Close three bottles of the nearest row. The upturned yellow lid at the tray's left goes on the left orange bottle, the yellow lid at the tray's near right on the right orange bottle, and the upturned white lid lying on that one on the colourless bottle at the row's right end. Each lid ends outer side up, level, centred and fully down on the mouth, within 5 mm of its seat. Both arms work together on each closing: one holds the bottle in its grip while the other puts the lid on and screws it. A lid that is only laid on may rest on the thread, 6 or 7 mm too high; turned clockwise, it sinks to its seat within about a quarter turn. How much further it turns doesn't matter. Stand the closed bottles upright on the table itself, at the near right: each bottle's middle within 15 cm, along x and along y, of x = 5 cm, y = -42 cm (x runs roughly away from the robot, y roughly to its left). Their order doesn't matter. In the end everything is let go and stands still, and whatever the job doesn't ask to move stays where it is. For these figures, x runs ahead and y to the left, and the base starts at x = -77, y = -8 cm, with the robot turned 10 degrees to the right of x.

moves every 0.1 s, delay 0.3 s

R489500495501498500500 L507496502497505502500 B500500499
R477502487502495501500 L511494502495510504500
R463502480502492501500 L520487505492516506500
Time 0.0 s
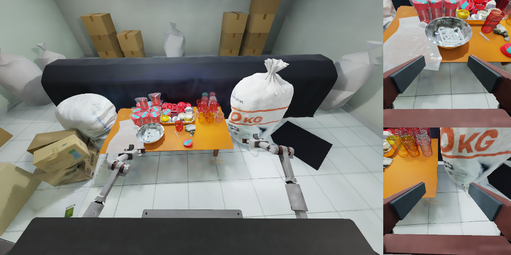C547 R605693401503567574600497499079e607652253 L403702386501566575600497501078e396655239 E500547

R455503475503490501500 L526483507489521508500
R450503473504489502500 L533478510488526510500
R449504472503489502500 L535475513487529511500
R449503472503489501500 L536474513486529511500
R449502472504489501500 L536473513486528511500
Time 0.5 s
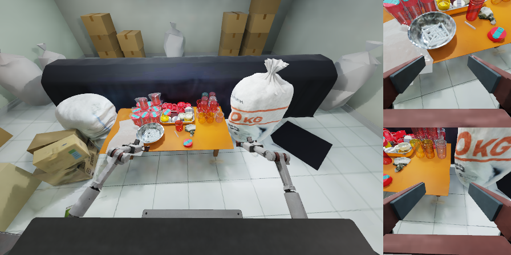C547 R588692394491562578599499512079e606654245 L416696388513578561596506472078e384650256 E500547

R448503472504489502500 L535471515487528511500
R448503472503489502500 L537474513486529511500
R450502473503489502500 L533475514488525509500
R453502474504489501500 L529477513489521508500
R464503479502492501500 L522483509492515506500
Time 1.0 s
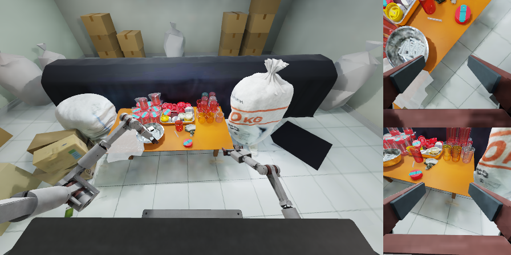C547 R559691381473555579595501532079e606655233 L437683393520594527562509422078e381630295 E500547

R473504483501494501500 L517490505494510504500
R486502491501497500500 L508496503497505501500
R497503496 L502501500
R500502497 L498502499
R501503497 L498503499
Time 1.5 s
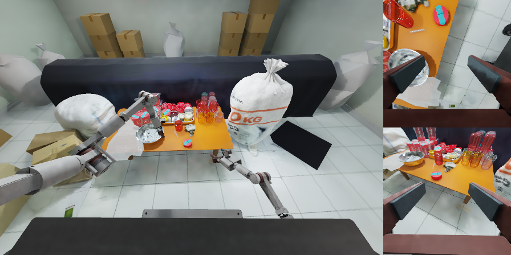C547 R539691371460549577589500546079e608655228 L449674397513599505534501406078e396609318 E500547

R501503497 L498503500
R500502498 L498503500
R500501499 L499502499
hold
hold
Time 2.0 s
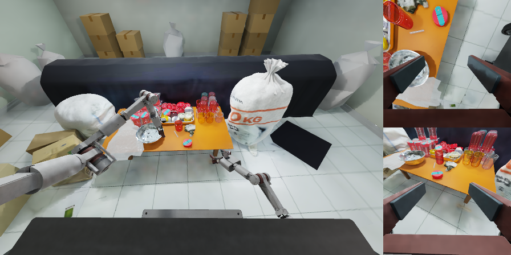C547 R539691370460550577589500547079e608655228 L450674397513599505533501406078e397609319 E500547

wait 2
B504498500
B509495500
B513493501
B516491501
B517491501
B517491501
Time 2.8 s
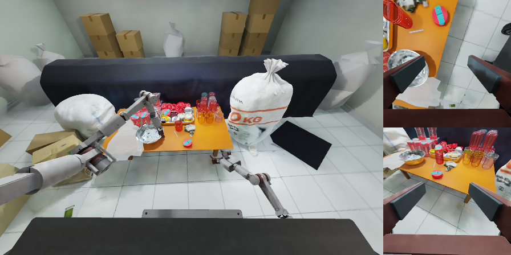C547 R539691371460550577589500547079e608655228 L450675397513599505533500406078e397609319 E500547

B517491501
B517491500
B517490500
B516490501
B516490501
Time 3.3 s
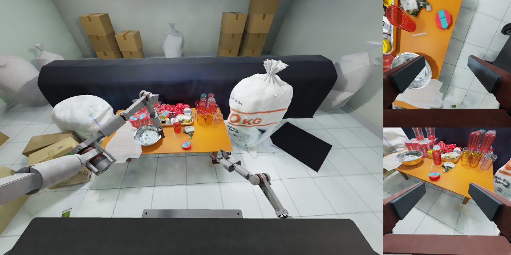C548 R539692370459550577588500547079e609656228 L450675397513599505534500406078e397610318 E500547

B516490501
B517491501
B517491501
B517491501
B517490501
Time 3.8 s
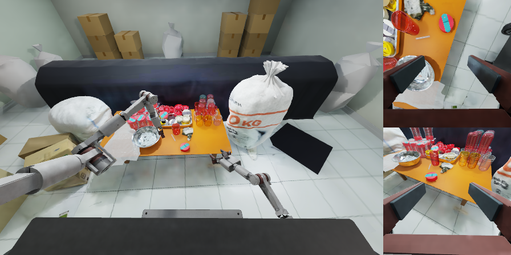C547 R541691374460550577589500546079e610654232 L452674402513599505533500406078e399608323 E500547

B517490501
B517490501
B517491501
B517491501
B517491501
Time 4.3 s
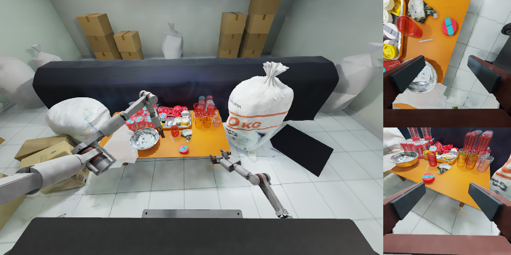C547 R536697374461550577589500545079e603660231 L447680402513599505532500405078e393614324 E500547

B517490501
B517490501
B516490501
B516490501
B516491501
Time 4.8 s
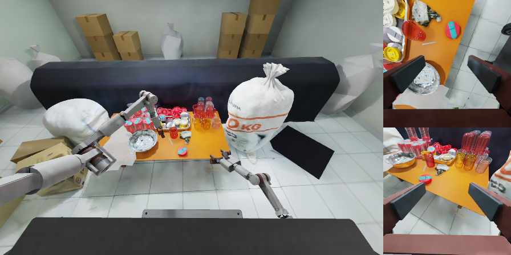C547 R544695369460550577589500546079e612658227 L454678397513599505533500406078e401612318 E500547

B517491501
B517491501
B517491501
B517490501
B517490501
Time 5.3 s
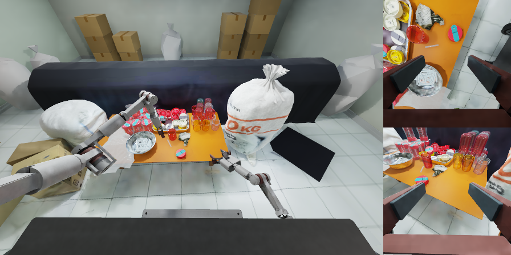C547 R540692371459550576588500547079e611655230 L451675398513599505534500406078e399609318 E500547

B517490501
B517490501
B517491501
B517491501
B517491501
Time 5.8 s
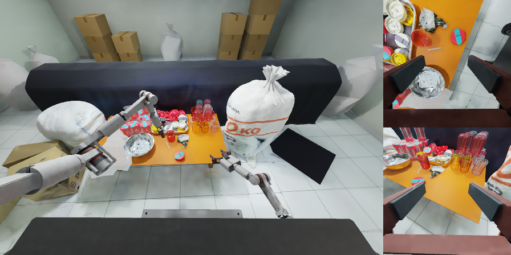C547 R540691373459550576588500547079e610655231 L451674399513599505534500406078e398609320 E500547

B516490501
B516490501
B516490501
B517491501
B517491501
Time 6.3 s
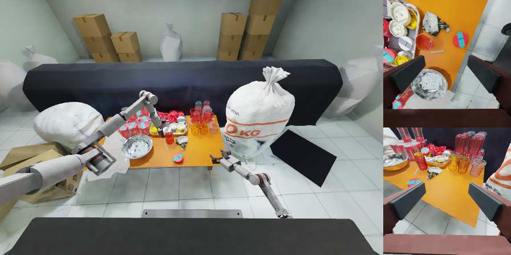C547 R539692373459550576588500547079e609655232 L449675400513599505534500406078e397609321 E500547

B517491501
B517490501
B517490501
B517490501
B517490501
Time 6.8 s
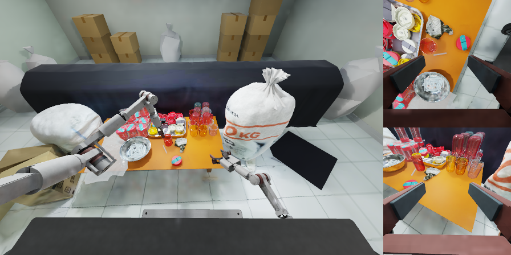C547 R538694376459550576588500547079e608657234 L448677402513599505534500406078e396611323 E500547

B517491501
B517491501
B517491501
B516490501
B516490501
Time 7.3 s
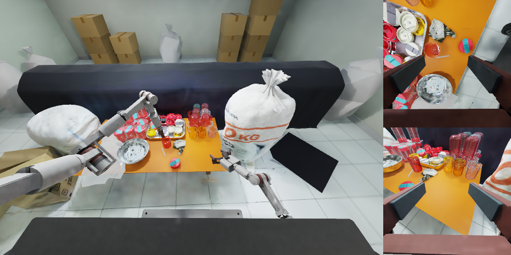C547 R537690368459550577588500547079e606653226 L447673395513599505534500406078e395607316 E500547

B516490501
B517491501
B517491501
B517491501
B517490501
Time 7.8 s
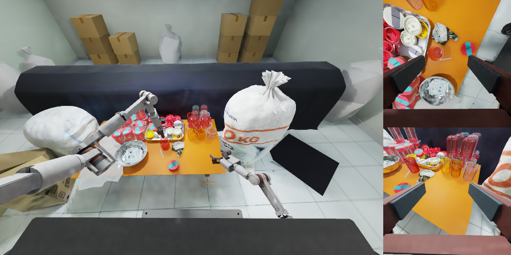C547 R536693370459550576588500548079e607656228 L446676395513599505535500406078e395610316 E500547

B517490501
B517490501
B517490501
B517491501
B517491501
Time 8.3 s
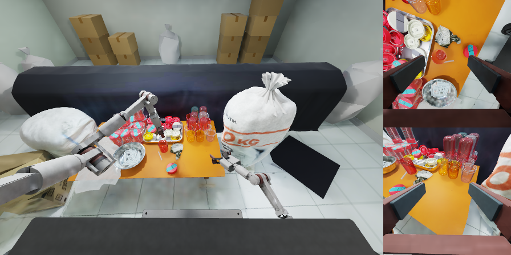C546 R538689375459550576588500547079e608652233 L448672402513599505534500406078e396607323 E500547

B517491501
B516490501
B516490501
B516490501
B517491501
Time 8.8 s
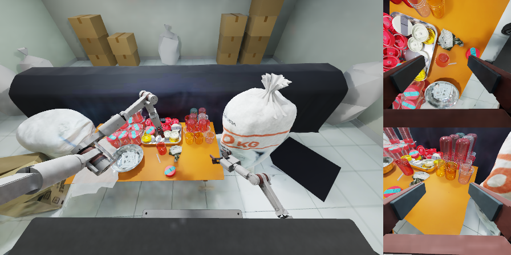C546 R539688375459550576588500548079e610651234 L449671401513599505535500406078e397606322 E500547

B517491501
B517491502
B517490502
B517490501
B517490501
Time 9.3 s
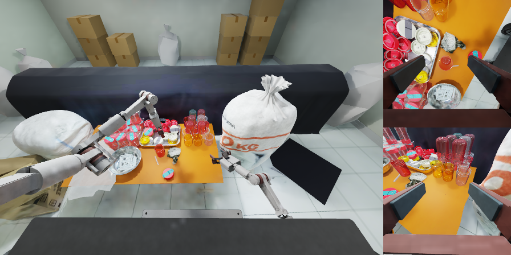C547 R539691371459550577588500547079e609654229 L450674398513599505534500406078e397609319 E500547

B517490501
B517491501
B517491501
B516491501
B516490501
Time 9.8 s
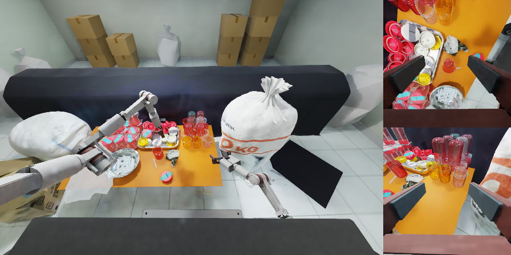C547 R538690369460550577589500546079e607653227 L449673397513599505533500406078e396607318 E500547

B516490501
B517490501
B517491501
B517491501
B517491501
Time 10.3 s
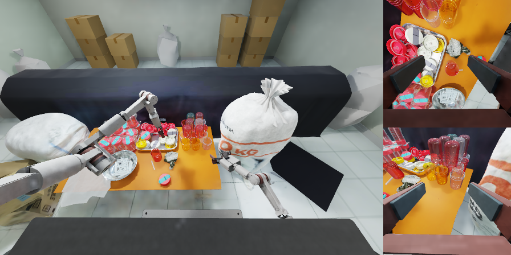C547 R537691370460550577589500546079e605655227 L448674398513599505533500405078e395609320 E500547

B517490501
B517490501
B517490501
B517490501
B517491501
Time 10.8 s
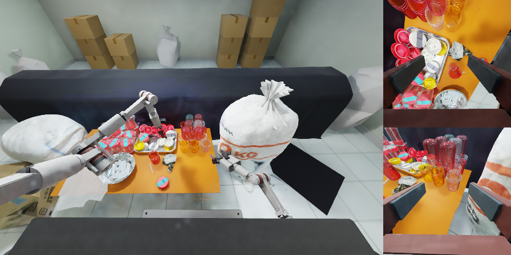C547 R537689374459550576588500547079e606652232 L447672400513599505534500406078e395606321 E500547

B516491501
B516491501
B516490501
B517490501
B517490501
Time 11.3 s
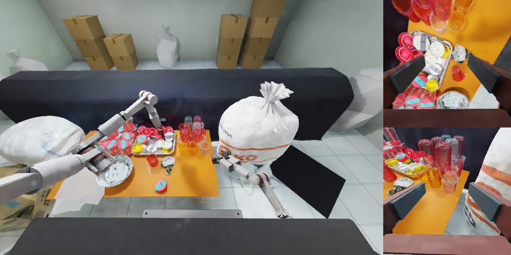C547 R538695371459550577588500547079e608658229 L449678398513599505534500406078e396612319 E500547

B517490501
B517491501
B512493501
B508495501
hold
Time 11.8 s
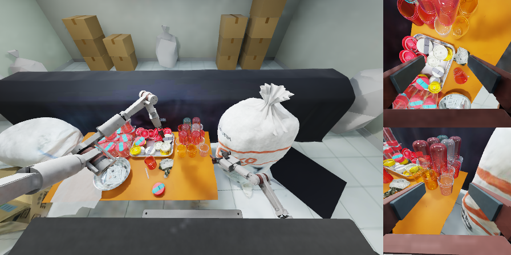C547 R537691372460550577589500546079e605654229 L448674399513599505533500406078e394608321 E500547

hold
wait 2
R500507500e500507501 L500507500e500507500
R500513500e500514501 L500514500e500514500
R500518500e500518501 L500518500e500518500
R500518500e500518501 L500518500e500518500
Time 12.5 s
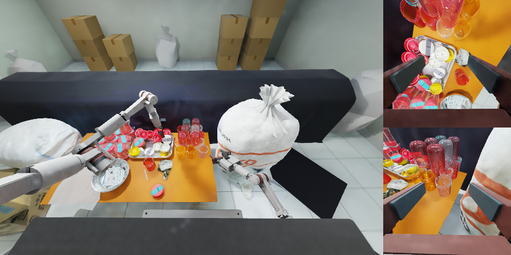C546 R541689369460550577589500546079e610652227 L451672396513599505533500406078e399607318 E500547

R500518500e500518500 L500518500e500518500
R500518500e499518500 L500518500e500518500
R500518500e500518500 L500518500e500518500
R500518500e500518501 L500518500e500518500
R500518500e500518500 L500518500e500518500
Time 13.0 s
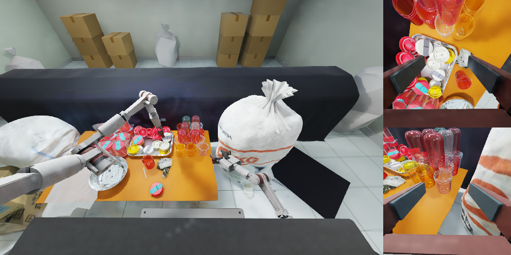C545 R538689376459550577588500547079e607652234 L449672403513599505534500406078e396606324 E500547

R500518500e500518500 L499518500e500518500
R500518500e500518500 L500518500e500518500
R500518500e500518500 L500518500e500518500
R500518500e500518501 L500518500e500518500
R500512500e500512500 L500511500e500512500
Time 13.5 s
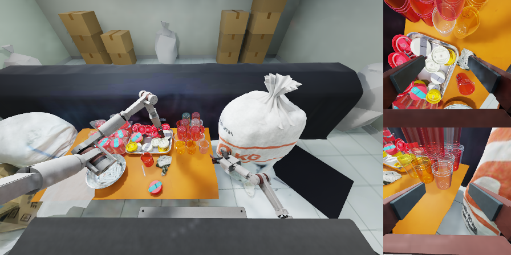C547 R540693370460550577589500547079e609656228 L451676397513599505534500406078e398610318 E500547

R500506500e499506500 L500506500e500506500
R500503500e500504500 L500503500e500503500
R500504500e500505501 L500503500e499504501
R500504500e500506501 L500503500e499504501
R500504500e500504500 L499503501e500504500
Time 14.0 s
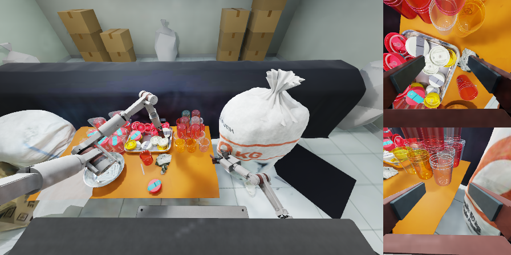C547 R538691376459550577588500547079e608655234 L448675402513599504534500406078e396609323 E500547

R499503500e500503500 L500503500e500503500
R500503500e500504500 L500503500e500503500
R500503500e500505500 L500503500e500504501
R500503500e500506500 L500503500e499505501
R500503500e500505500 L500504500e500504500
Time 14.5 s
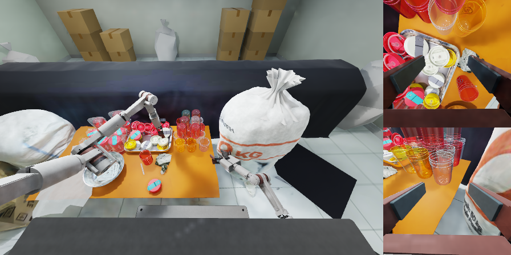C547 R538692376459550576588500547079e608655234 L448675402513599504534500406078e396609323 E500547

R500503500e500504500 L500503500e500503500
R500503500e500505500 L500503500e499504501
R500503500e501506500 L500503500e499504501
R500504500e500504500 L500503501e500504500
R500504499e500503500 L500503500e500503500
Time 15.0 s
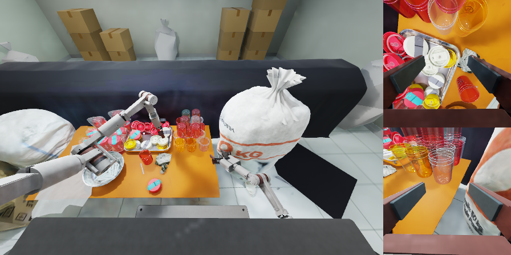C547 R539691370460550577589500546079e608653228 L450674397513599504534500406078e397608319 E500547

R500504500e500504500 L500503500e499504500
R500503500e500505501 L500503500e499504501
R500503500e500506500 L500503500e499505501
R500503500e500504500 L500503500e500504500
Re500502500 Le500502500
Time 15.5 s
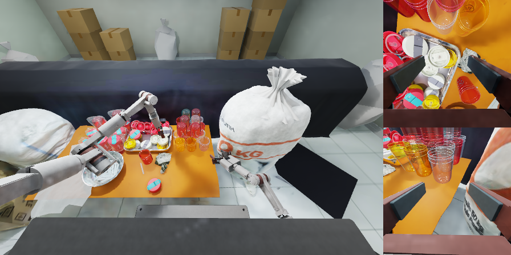C547 R539691370460550577589500546079e608653228 L450674397513599504534500406078e397608319 E500547

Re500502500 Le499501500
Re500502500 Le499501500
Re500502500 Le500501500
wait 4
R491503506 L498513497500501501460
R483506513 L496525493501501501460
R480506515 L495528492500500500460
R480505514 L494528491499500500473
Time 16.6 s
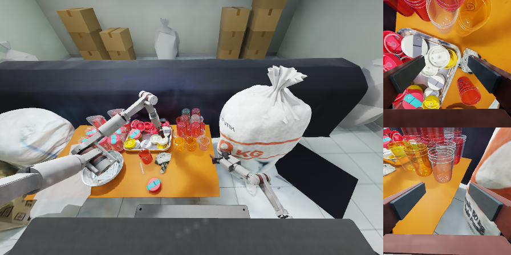C547 R532694371461550577589500545079e599656228 L444677399513599504532500405074e389611321 E500547

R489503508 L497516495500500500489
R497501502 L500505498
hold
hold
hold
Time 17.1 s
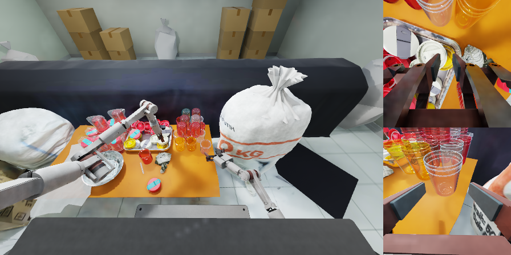C547 R524696377461550577589501545079e592657233 L442688396513599504531500405024e388616317 E500547

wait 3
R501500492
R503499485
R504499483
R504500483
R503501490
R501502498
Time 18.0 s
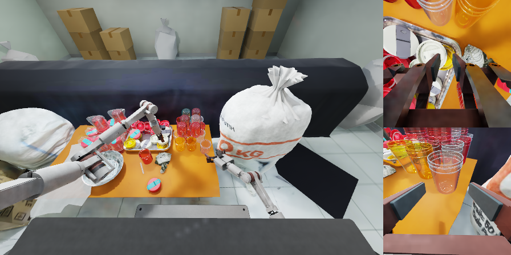C547 R525695372461549578589500545079e592657230 L442688396513599504531500405024e387616317 E500547

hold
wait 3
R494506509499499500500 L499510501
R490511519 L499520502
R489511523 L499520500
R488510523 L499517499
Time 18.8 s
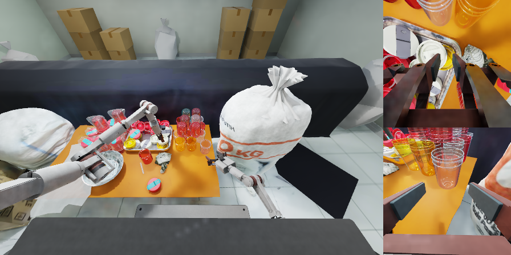C547 R526696370461550577589500545079e593657228 L442688396513599505531500405024e388617317 E500547

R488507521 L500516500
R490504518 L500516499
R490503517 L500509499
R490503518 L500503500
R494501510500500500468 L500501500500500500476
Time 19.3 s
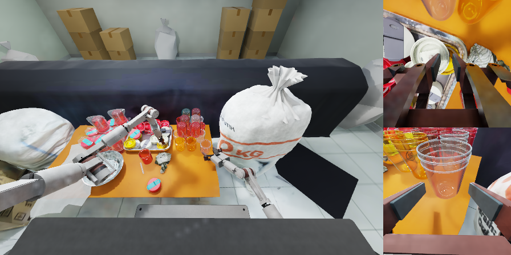C547 R520701383461551577589500545079e589657240 L441698397513599505532501405024e389618316 E500547

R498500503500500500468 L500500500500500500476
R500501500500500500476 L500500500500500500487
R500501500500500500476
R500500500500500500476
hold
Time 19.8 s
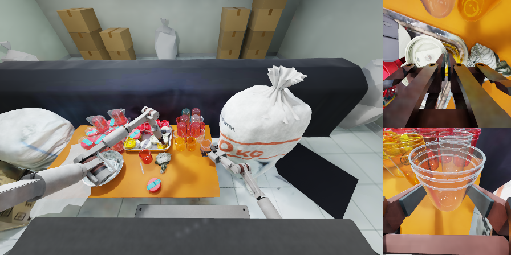C547 R518701388461550577589500545071e587656245 L441699396513599505532500405004e389618316 E500547

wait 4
R504500493 L500499500
R508499485 L500496500
R507499481500498500490 L501494498
R506499480500496500490 L502493497
R501498475500489500490 L503489496
R494497470500483500490 L503486494
R499500466501484499490 L504479490500500496498
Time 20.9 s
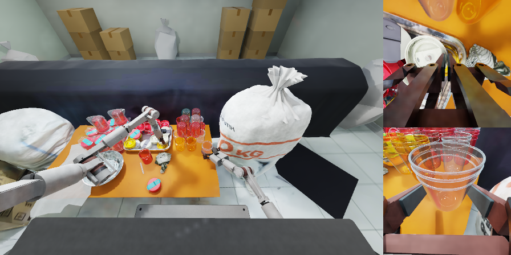C547 R520700380458550576588501548071e594656241 L442697396513599505531501405004e388619315 E500547

R504501466501486498490 L506473486501501492498
R503504467500487499490 L508470479503502488498
R503505471500489499490 L510468473503503484498
R503509482500494499490 L511473468504504480498
R503510494 L512480464504503478498
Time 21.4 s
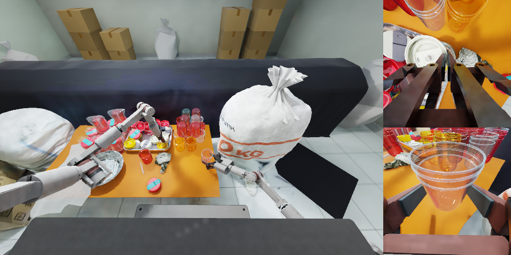C547 R517699363439550562572501570072e615652241 L445685391521598506530499405004e382621312 E500547

R501506498500499500514 L511484460503503478498
R500502499500499500507 L511486460503504478498
R501501500500500500506 L511486461503504478498
L511485461503503479498
R509497492 L512486459503503478498
